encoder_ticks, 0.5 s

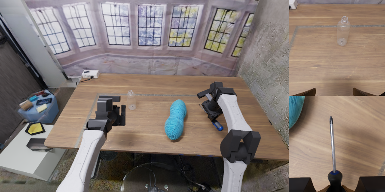R joints -3 131 130 -73 4 -27, 464 -313 119, 27 -9 -96, 36 -91 19, 21. L joints -1 79 72 -34 0 0, 377 244 207, 77 -1 -64, -2 -100 0, 74. Camera -46 61 842, 69 5 -72, 5 -100 -2
2008,3535,3527,1213,2096,1739,21,2036,2946,2872,1664,2049,2046,74

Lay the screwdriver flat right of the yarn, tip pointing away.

1984,3739,3671,1216,2142,1975,0,1999,3219,2996,1909,2045,2040,74
